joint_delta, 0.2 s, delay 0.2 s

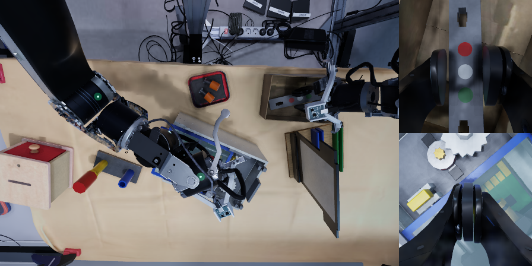R joints 47 6 -58 84 35 -32 -71, 404 37 119, 51 24 -82, 43 -90 1, 0. L joints -18 -73 52 97 -36 -41 17, 230 242 44, 18 -53 -83, -95 -31 0, 29. Camera 148 1 553, 32 -1 -95, -1 100 -2

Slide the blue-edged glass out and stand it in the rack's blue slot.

R499564463629439490462515 L498497508501500504495471
